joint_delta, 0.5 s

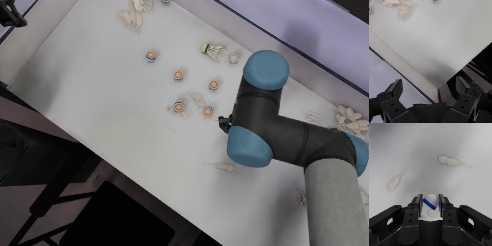R joints -160 -71 108 -114 -95 160, 422 -121 73, -18 -15 -97, -64 77 0, 26. L joints -205 -116 116 -89 -90 17, 329 391 305, -1 1 -100, -67 -74 0, 85. Camera 244 -69 865, 14 10 -99, 58 -81 0

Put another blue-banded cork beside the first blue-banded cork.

R529540464514523608474
